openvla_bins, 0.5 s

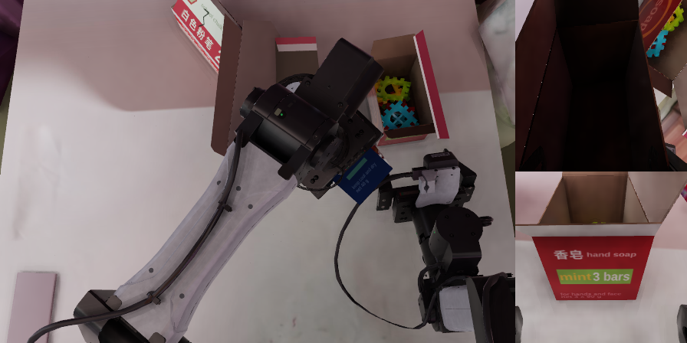R 253 -15 828, -8 -82 56, 99 -15 -7, 98. L 114 -23 691, 38 8 92, 68 -71 -21, 65. Camera 873, -10 -25 -96

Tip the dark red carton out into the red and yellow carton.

128 128 128 128 128 128 255 115 146 119 172 105 181 155
